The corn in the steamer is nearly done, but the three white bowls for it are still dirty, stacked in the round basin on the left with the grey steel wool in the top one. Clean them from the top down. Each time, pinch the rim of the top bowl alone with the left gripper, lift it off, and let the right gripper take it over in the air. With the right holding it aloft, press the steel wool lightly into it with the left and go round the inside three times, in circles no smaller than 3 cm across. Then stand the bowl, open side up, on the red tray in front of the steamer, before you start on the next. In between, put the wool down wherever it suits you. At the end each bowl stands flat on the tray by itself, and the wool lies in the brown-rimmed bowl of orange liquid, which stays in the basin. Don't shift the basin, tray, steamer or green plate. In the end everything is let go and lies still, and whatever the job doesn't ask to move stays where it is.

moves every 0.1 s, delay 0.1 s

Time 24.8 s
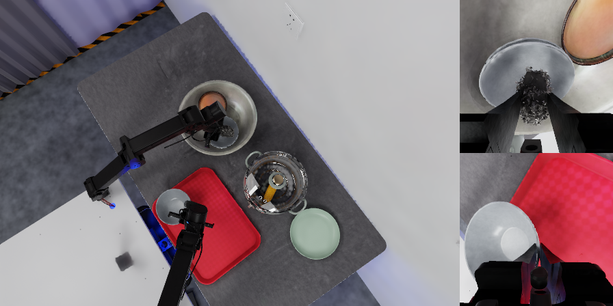C577 R450806263479587544589535472004 L482802345534594510527480594033

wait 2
R500504500 L500504500
R500508500 L499507500499500501490
R500512500 L500509500499500502490
R500515499 L500510500499500502490
R500516500499500501496 L499515499498500503490
R500514500 L499516499499500503490
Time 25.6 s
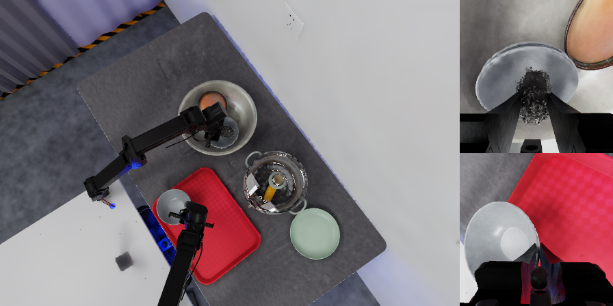C577 R450808263480587544590535472004 L482806345531594509527482595033

R499512500 L499514499
R498511500 L500511500
R498509500 L502506500
R498507499 L502500500
R498505499499500501522 L502497500500500499518
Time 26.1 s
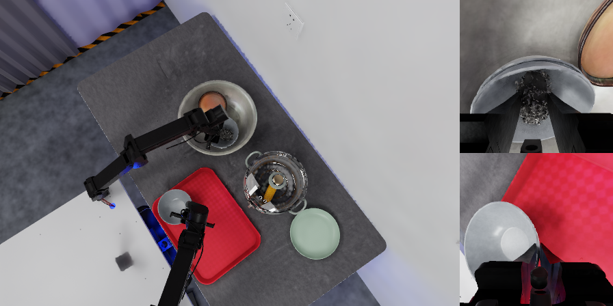C577 R450812263480587544589535472004 L480814345527596507528485595033

R498505499499500501522 L502495500500500499518
R499505498499500500515 L501497499500500500514
R501506497
R501506497
R501506497
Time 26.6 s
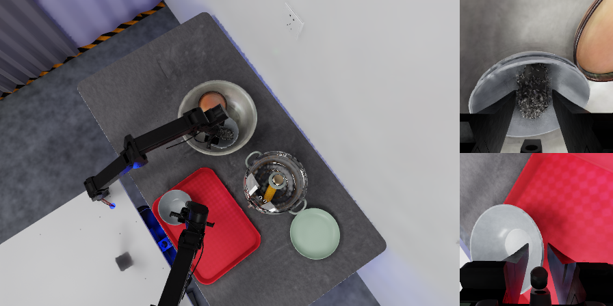C577 R450812264478586545589536473025 L481812345529595508527484595050

R500505497
R502497495 L497491499501504500500
R503488493 L493481499502507500500
R506473488 L487469499505522500500
R508460486 L482461501508534499500
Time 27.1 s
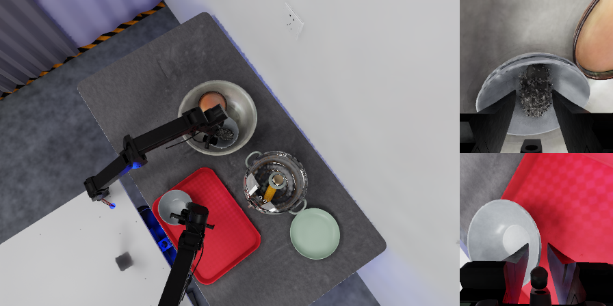C577 R450811261479588543589535471025 L480810344528596507535483592050

R506458488 L480466502510544499473
R503462489 L480474502511548500473
R501474491 L482484501512551501485
R501481494 L482488501512551501500
R500489497 L483491501511548500500
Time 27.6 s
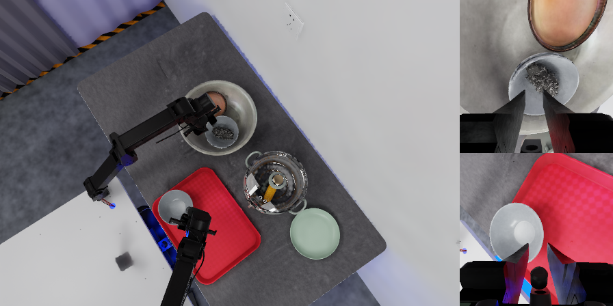C577 R453795257480588544589535471025 L470798345531595501584472547023

R500493499 L485494502510545499500
R500495500 L489496501508534499500
R500495500 L492498500506525499500
R499496500 L497497499504513498500
R499495500 L500495500502506497500
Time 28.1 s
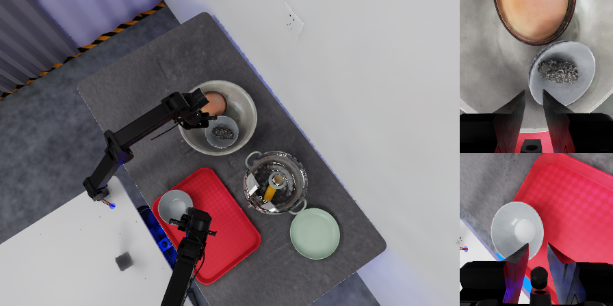C577 R453794256479588543589535471025 L464798346528596495596471494023

R500496501 L503494502501502497500
L503494502
L502495502
L501497501
L501498501
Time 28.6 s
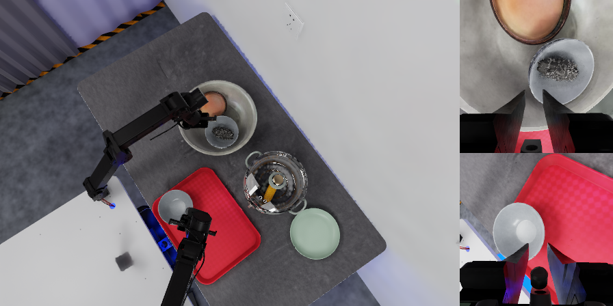C577 R453793257479587544589535472025 L464797346530595495595470491023

L501498501
L501498501
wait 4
L501505500
L501511500501500501500
L501519500502500502500
L502523500503500502500
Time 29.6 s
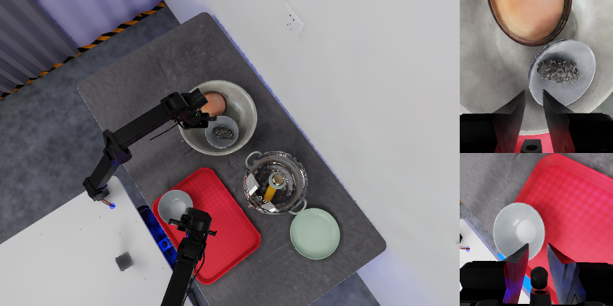C577 R453793257479587544589535472025 L464798346530595495595469490023

L503521500
L504517501
L504511501
L503508501
L501505500501499501477
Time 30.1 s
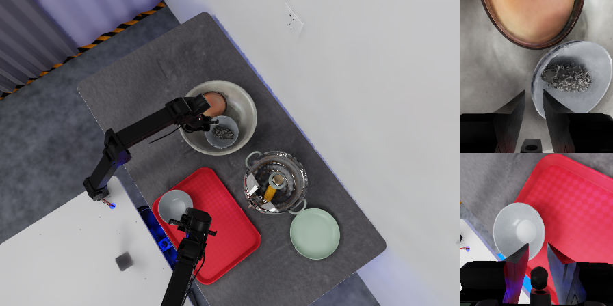C577 R453793257479587544589535472025 L465807346529596497595470489023

L499504500501499502477
L499504500500499502491
L499503500
L499503499
L499504499
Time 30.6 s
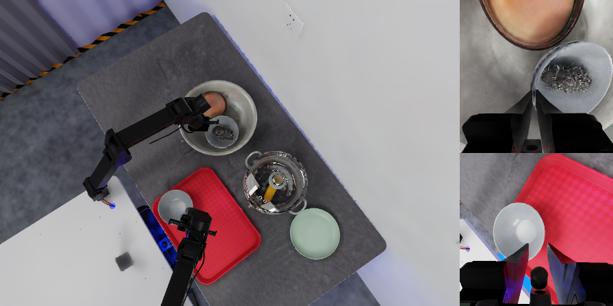C577 R453793257479587544589535472025 L465807346529596497595471489004

L499503500
L499503500
L499503500
L499503500
L499502500
L499502500
L499502500
L499502500
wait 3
L500493500500500499497
L500485499
L500468497501502496497
L500452496502503493497
L498433488503508488497
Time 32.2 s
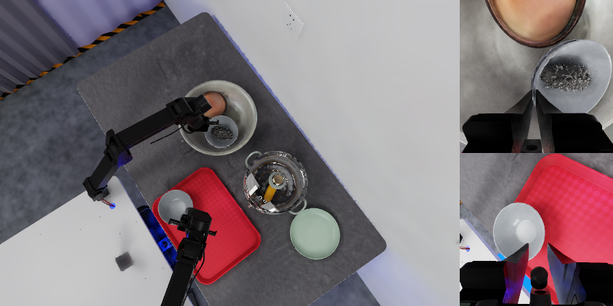C577 R453793257479587544589535472025 L464805346526597498596474489004

L497419480504514483498
L490426463503520483498
L483441448501524486498
R505491504500500499500 L477462438499526491498
R510482509500500498500 L476473434498527493498
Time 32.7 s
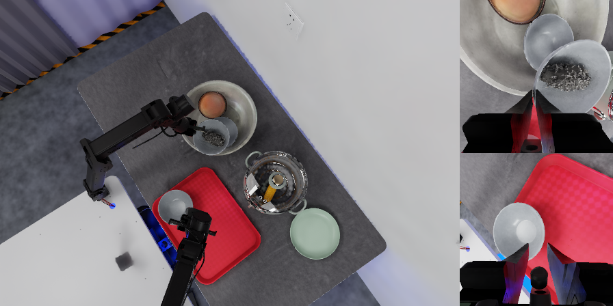C577 R453793257479587544589535472025 L457782336535594498589466471004

R519468520500500494500 L475484434498526493498
R525459527499500491500 L475491436498525492498
R525466532499500491500 L481496445498523491498
R521478533498500492500 L488498453498520489498
R513495526497501494500 L495497467498515489498
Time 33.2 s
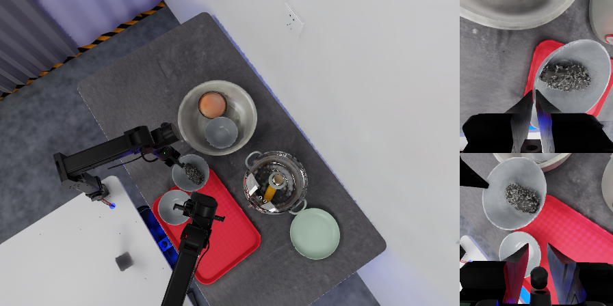C577 R462775270487587548592528474025 L440783307529594484574467441004

R507503519497501496500 L500493475498511489498
R502505509498500498500 L506488485498506489498
R501505503 L508485490497504490498
R501504500 L509483493497503491498
R501503500 L508484493497503491498
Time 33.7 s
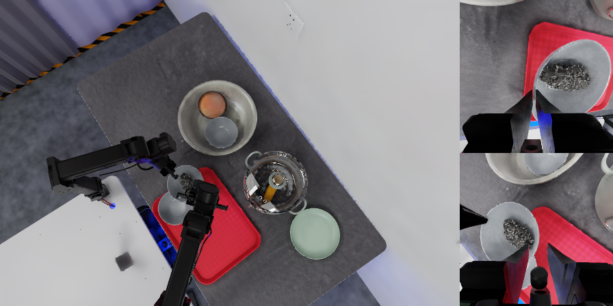C577 R465773278492588546594523474025 L436787299529594481565466432004

R501503500 L507484493497503492498
R501503500 L508484493496503492498
R501503500 L507486494496502493498
L504491496498501495498
L502496498
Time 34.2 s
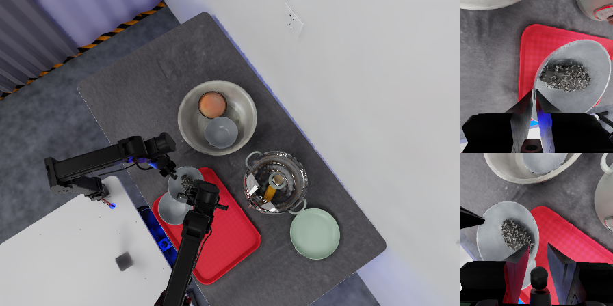C577 R466774278492589546594522473025 L438784298534591478561461431004

L501498499
hold
hold
hold
hold
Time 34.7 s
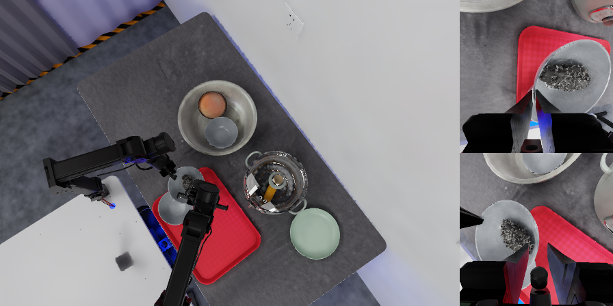C577 R466774278492589546594522473025 L438783298536591478560460431004

R500506503
R500511506
R500516509
R500517510501500501500
R500513508
R500508506
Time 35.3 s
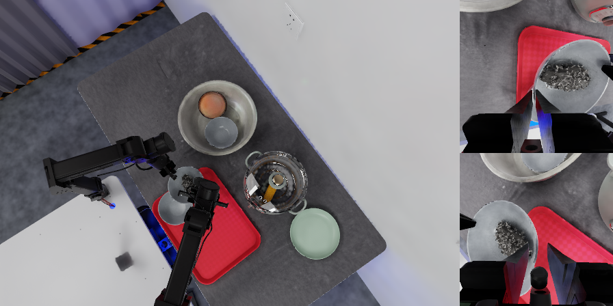C577 R466780281492589545594522474025 L438783298536591478560460431004

R499504504501501501474
R499502502501501501474
R499501501500500500488
R501501500500501500495
R501500500500501500495
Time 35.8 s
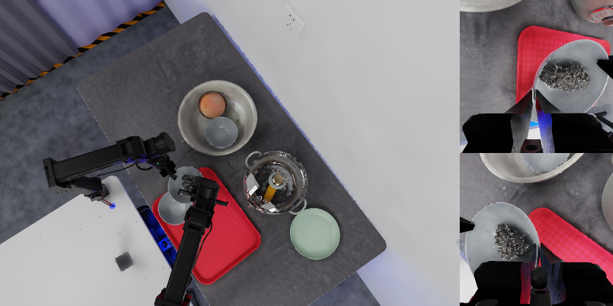C577 R465781282491588546594523474005 L438783298536591478561460431004

R501500500500500500495
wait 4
L500500500500500500519
L500500500500500500519
L499501502501500501513
R497495503 L498505505502499503500
R496494503503499501495 L498506504502499503500
R496495503503499501495 L498504503
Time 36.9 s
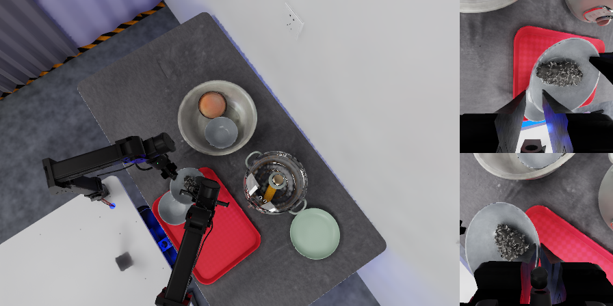C577 R467783281493590544594521472005 L439781297537590476559457432022

R497496502 L498503502
R498496501 L497497502498494503500
R499497500 L496490502496488504500
L499486501492476507500
L501487499489467510500
